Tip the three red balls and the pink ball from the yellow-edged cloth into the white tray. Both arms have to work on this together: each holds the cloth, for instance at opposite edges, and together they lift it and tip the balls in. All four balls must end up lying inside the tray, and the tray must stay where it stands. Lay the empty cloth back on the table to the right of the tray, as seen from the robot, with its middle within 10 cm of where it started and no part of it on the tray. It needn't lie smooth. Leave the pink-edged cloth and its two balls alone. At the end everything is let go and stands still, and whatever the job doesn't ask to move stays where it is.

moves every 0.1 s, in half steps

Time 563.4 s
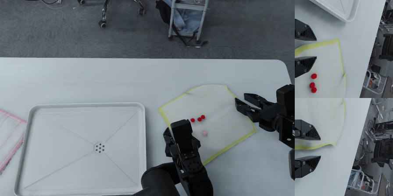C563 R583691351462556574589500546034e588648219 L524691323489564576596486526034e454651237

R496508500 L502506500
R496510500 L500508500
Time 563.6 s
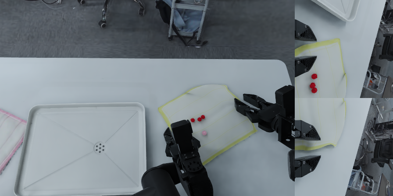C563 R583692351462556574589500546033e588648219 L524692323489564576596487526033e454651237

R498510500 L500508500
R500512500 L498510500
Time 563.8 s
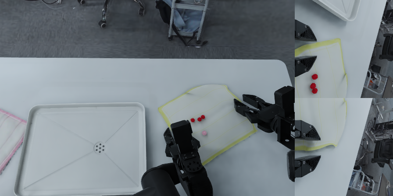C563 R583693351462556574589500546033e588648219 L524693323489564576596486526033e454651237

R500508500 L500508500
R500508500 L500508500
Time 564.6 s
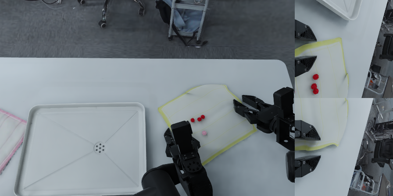C563 R583694351462556574589500546033e587648219 L524694323489564576596486526033e454651238

hold
R500502500 L500504500500500500486
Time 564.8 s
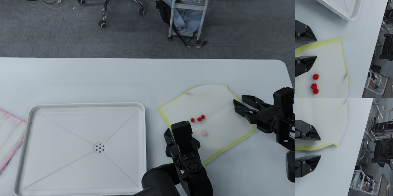C563 R583694351462556574589500546033e587648219 L524694323489564576596486526031e454651238

R500504500 L500508500502500500486
R500506500502500500493 L498508500500500500471
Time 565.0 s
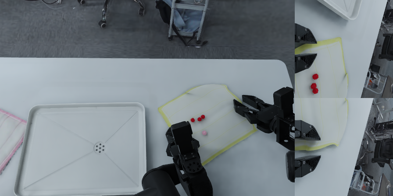C563 R583694351462555574589500546033e587648219 L524694323489563577596486526018e454651238

R500506500502500500493 L498508498500500500478
R500506498500500500468 L498506500500500500487
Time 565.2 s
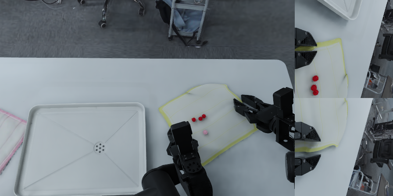C563 R583694351462555574589499546024e587648219 L524694323489563577596485526011e454651238

R502508496498500500471 L498506498498500500490
R502508496498500500481 L496506498498500502490
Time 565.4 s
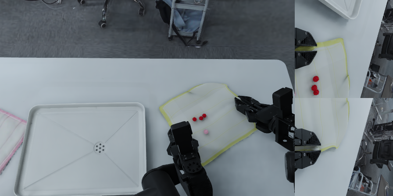C563 R582694351461555574588500547011e587648219 L525694323489563577596485525011e454651238

R506508498498502500490 L496506498498500502490
R508508499498502500490 L496506498
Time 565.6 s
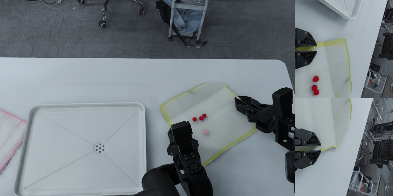C563 R582694351461555574588500547011e587648219 L525694323489563577596485525011e454651238

R506506496498502500490 L496506498
R506506496 L496506498
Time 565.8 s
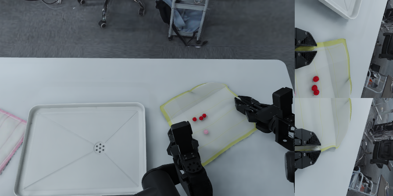C563 R582694351461555574588500547011e587648219 L525694323489563577596485525011e454651238

R506508496 L496506498
R506508496 L496506498
R506506498 L496506498
R506506498 L496506498
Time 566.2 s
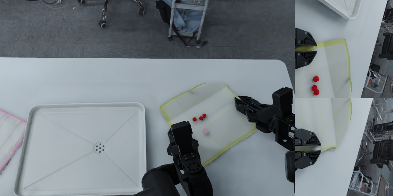C563 R582694351461555574588500547011e587648219 L525694323489563577596485525011e454651238

R506506496 L496506498
R506506496 L496506498
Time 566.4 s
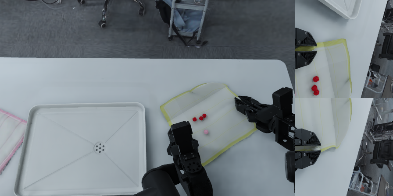C563 R582694351461555574588500547011e587648219 L525694323489563577596485525011e454651238

R504498496 L498498500
R502490496 L500492500
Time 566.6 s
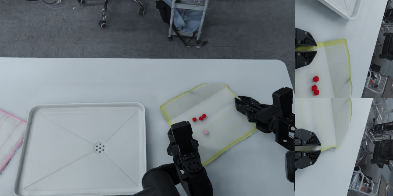C563 R582694351461555574589501546011e587648219 L524694323489564576596486526011e454651238

R494472494 L506472504
R488452493 L511454509
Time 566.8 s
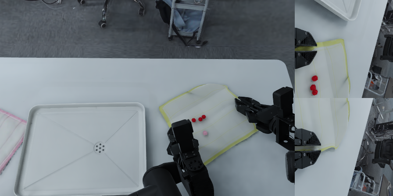C563 R581692350462556573589501546011e587649218 L524692323488565575596487526011e454650240

R480438493504502498490 L513438513
R477436490502504500490 L507436513504504500490
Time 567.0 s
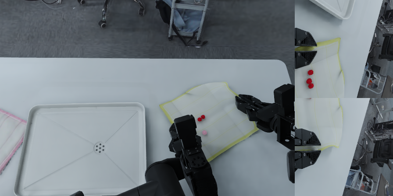C563 R580686349463556574590500545011e587649217 L525686324488564576596487525011e453649243

R477434486502508500490 L497432514502506500490
R481428485502512500490 L489430517500508502490
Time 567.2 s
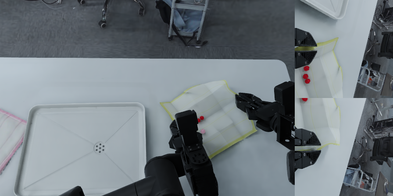C563 R578680347466557575591501541011e585649216 L525680325490564576597489523010e452649244

R479426481502516500490 L480424523500512502491
R479420479502518500490 L472424522498512502491
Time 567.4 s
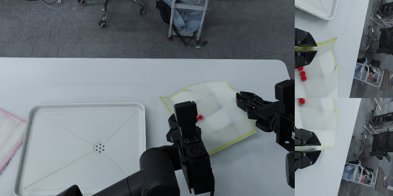C563 R576674344471558576594501535011e583650215 L523673327492565576598491517010e452649243

R464420474500520500490e474510504 L456426521498512502491
R454422473500522498490e463510516 L445428518496512502491
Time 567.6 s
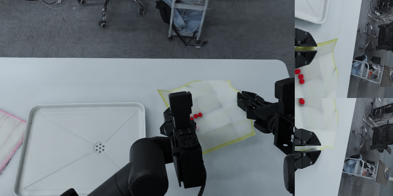C563 R574667341479559578597500526011e580651216 L519666328496566575599493511010e452650241

R431440477502514500490 L431450513498508502491
R423460483504508502490 L425468507498502500491
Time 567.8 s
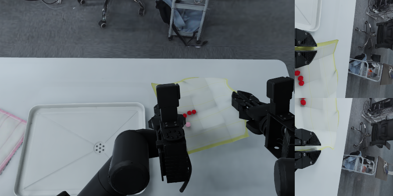C563 R568663338483559579598500521011e575653217 L512662329498566575599494508010e451651238

R425474485502504502490 L432484499498502500491
R425478485502504502490 L430486499
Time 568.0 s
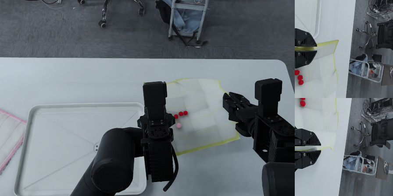C563 R561661337485559579598500519011e570654218 L505661329499567575600494507010e449652236

R423480487 L424488497500502502491
R421484487502502502490 L426488497e486508475
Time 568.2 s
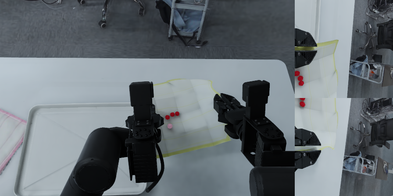C563 R554660335486559579599500517011e564655218 L498660328499567574600496505010e447653233

R425486487 L426490497
R421486487502500502490 L426494493500500500491
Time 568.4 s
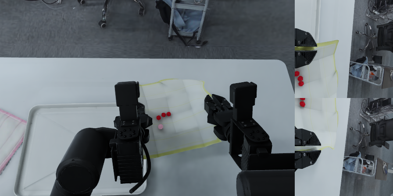C563 R547659334488559580599500516011e560655218 L491659327499567574600495505010e444654231

R423490485 L426494493
R421492485 L424494495
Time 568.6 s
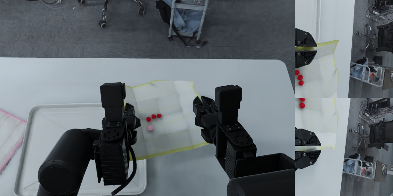C563 R539659332487558580599500516011e557655217 L484659326500567574600496504010e439654229

R429492487498500500490 L424496493
R433494489 L426496493
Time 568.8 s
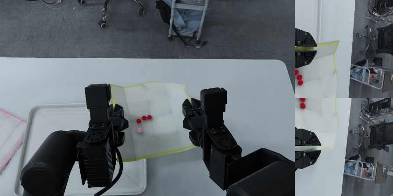C563 R532659330488559580599500515011e557655217 L477659325500567574600496505010e434654227

R432494491 L426496491e415486484
R430494493502500502491 L424496491e405480480
